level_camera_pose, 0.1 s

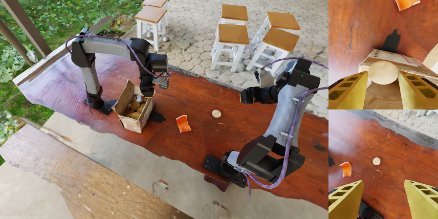R 382 518 420, -8 84 53, 100 4 9, 71. L -69 601 523, 9 100 -2, -7 -1 -100, 50. Camera 781, 0 83 56, 100 0 0
R595630355492584553600504509071 L483650381509600498493499400050

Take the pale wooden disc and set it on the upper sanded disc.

R589630356483580557597503524070 L493647378518597486506485401047
